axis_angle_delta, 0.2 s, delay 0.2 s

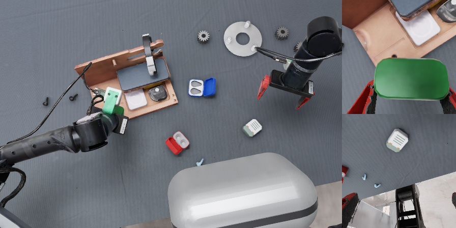R 338 -256 204, -32 19 -93, -49 -87 -1, 98. L 413 205 144, 40 -13 -91, -47 -88 -8, 58. Camera 165 84 1024, 24 -5 -97, -21 -98 0

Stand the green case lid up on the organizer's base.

right position: 0.0 0.0 0.0; gripper: 9.9
left position: 0.3 2.8 1.6; rotation: -0.12 -0.39 0.91 9.9; gripper: 1.7
